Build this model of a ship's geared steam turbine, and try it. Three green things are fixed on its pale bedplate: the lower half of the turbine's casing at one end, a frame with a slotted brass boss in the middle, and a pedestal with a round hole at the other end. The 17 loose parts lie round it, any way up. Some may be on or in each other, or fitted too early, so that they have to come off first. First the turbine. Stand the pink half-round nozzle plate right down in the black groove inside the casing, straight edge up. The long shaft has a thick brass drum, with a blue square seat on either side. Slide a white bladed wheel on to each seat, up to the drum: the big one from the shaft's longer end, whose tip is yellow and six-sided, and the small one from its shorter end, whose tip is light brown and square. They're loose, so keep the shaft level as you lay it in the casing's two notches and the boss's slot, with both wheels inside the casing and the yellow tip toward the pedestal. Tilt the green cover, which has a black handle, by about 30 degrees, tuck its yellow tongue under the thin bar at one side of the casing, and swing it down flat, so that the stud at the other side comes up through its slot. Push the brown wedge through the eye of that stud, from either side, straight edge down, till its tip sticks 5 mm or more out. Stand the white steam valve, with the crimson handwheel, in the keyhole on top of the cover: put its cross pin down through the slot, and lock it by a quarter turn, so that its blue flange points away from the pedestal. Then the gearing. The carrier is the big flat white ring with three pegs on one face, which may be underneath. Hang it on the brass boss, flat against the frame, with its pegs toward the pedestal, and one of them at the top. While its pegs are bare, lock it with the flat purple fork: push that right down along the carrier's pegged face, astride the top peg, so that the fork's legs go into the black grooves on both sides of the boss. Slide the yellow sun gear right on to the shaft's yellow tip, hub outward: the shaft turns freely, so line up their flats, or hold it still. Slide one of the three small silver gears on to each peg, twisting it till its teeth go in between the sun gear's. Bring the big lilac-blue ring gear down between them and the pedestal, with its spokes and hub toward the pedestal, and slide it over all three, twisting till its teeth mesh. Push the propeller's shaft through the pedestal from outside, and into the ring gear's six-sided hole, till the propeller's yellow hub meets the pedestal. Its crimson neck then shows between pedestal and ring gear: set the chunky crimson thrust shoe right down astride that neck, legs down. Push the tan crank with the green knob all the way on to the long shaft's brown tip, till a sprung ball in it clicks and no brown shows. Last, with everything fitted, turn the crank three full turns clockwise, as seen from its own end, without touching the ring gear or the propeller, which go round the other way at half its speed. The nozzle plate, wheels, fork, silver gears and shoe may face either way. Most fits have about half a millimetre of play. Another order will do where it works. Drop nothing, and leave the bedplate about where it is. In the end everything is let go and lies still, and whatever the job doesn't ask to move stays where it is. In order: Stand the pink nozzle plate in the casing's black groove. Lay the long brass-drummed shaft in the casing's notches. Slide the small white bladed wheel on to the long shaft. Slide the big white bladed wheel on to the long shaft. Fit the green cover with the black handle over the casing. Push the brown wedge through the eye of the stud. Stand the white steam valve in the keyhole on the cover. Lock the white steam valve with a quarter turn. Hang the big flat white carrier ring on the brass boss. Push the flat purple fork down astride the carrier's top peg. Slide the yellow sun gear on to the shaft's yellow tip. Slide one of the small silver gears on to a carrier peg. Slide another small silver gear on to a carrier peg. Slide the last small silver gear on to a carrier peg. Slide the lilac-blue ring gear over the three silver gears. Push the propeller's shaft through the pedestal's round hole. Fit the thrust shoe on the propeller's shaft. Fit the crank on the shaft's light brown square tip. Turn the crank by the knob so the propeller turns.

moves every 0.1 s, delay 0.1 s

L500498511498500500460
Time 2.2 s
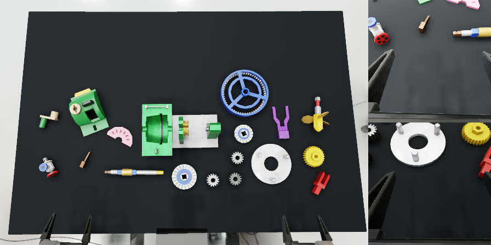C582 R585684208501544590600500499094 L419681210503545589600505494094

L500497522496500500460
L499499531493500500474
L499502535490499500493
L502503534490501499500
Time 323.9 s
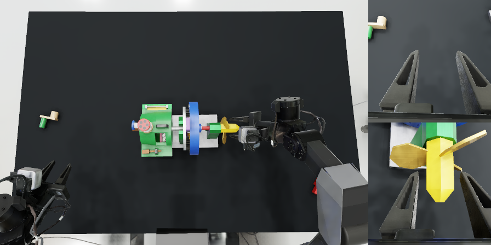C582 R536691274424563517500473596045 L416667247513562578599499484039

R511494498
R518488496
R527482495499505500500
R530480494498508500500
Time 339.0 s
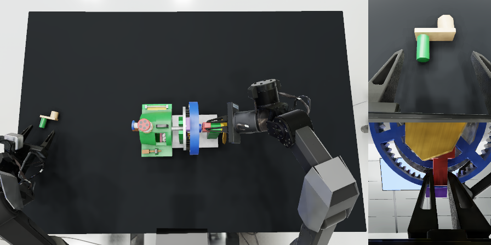C582 R516674274416554499501499400014 L378705275520546586597501477072

R500508499
R500507499
R500508500
R500508500
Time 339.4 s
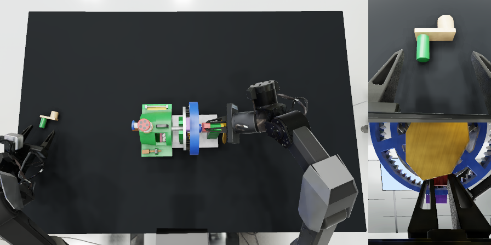C582 R516676274416554499500499400014 L378705275520546586597501477072

R500507500
R500508499
R500509500
R500509500
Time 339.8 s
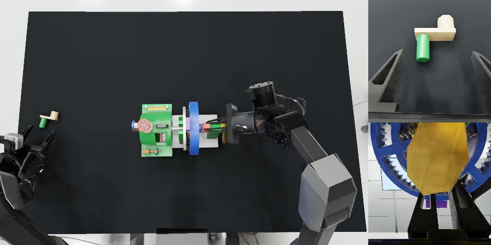C582 R516678274416554499500499400014 L378705275520546586597501477072

R500508500
R500508499
R500507500
R500507500
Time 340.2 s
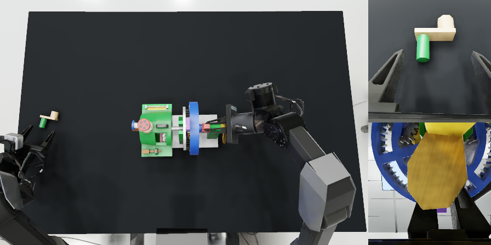C582 R516680274416554499500499400014 L378705275520546586597501477072

R500507500
R500508500
R500506500
R500506499
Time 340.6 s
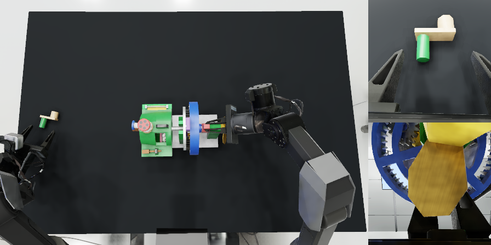C582 R516681274415553499501499400014 L378705275520546586597501477072

R500505499
R500505499
R500505500
R500505499
R500505499
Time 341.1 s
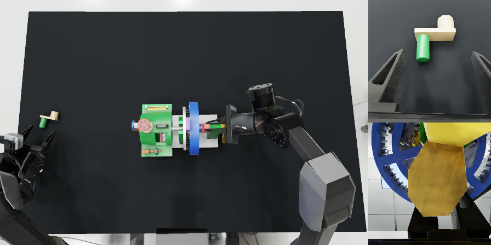C582 R516681274415553499501500400014 L378705275520546586597501477072

R500505500
R500505500
R500504500 L500502502
R499504500 L501504505500499499500
R499504500 L501505507
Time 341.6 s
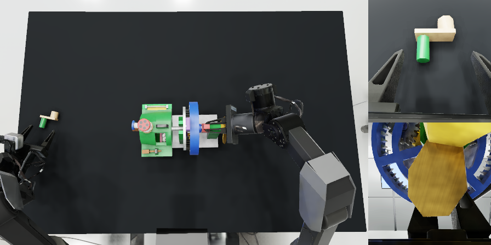C582 R516681274415553499501500400014 L378705276520546586597501477072

R500504500 L501505504
R500504500 L501505504
R500504500 L501505505499499500500
R499504500 L501505506
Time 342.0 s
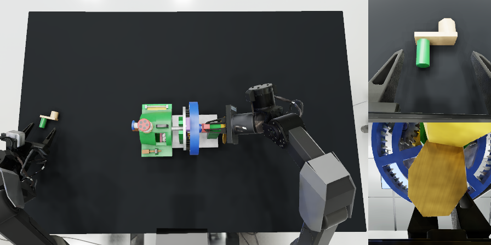C582 R516681274415553499501500400014 L379706278519546587598501478072

R500504500 L501504504
R500504500 L501505504
R499504500 L501506505
R500504500 L501506506
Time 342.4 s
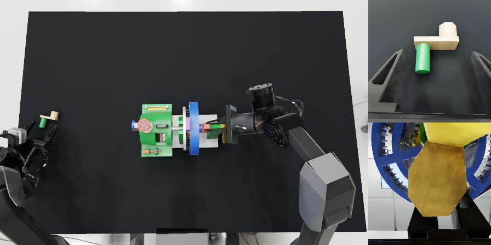C582 R516681274415553499501500400014 L379707280519546587598501478072

R500504500 L501505504
R500504500 L501505504498500500500
R500504500 L501506505
R499504500 L501505507
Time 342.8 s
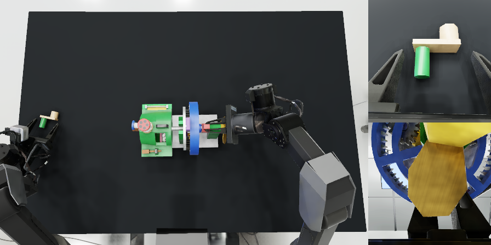C582 R516681274415553499501500400014 L380709282519547586598500479072

R499504500 L501503504
R500504500 L501505503
R500504500 L501506505
R499504499 L501507506499499500500
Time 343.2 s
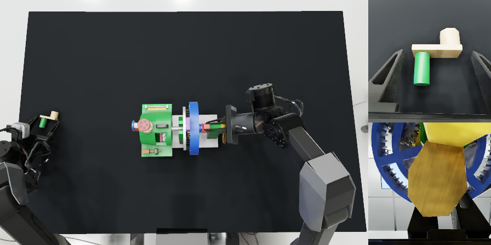C582 R516681274415553499501500400014 L380709284519547586598501479072

R500504500 L501505504
R500504500 L501505504
R500504500 L501505505499499499500
R500504500 L501506506
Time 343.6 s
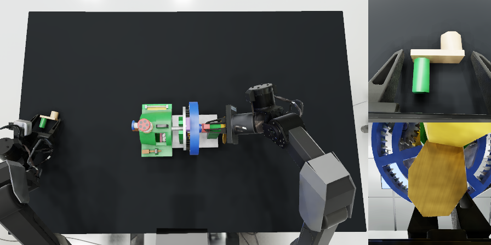C582 R516681274415553499501500400014 L380710286518547586598501479072

R500504500 L501505503
R500504500 L500504501
R500504500 L500503500
R500504500 L500503500
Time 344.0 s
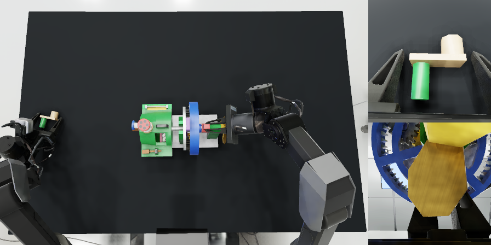C582 R516681274415553499501500400014 L381711287518547586598501479072

R500504500 L500502500
R500504500 L500502499
R500504500
R500504500
R500504500
R500504500 L500501500499500500460
R500504500 L500501500499500500460
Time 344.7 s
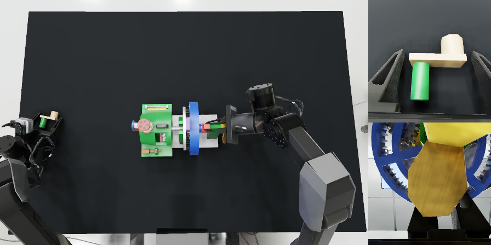C582 R516681274415553499501500400014 L381711288518548586598500480066

R500504500 L500501499499500500460
R500504500 L500501499499500500460
R500504500 L500501499499500500460
R500504500 L500500500500500500460
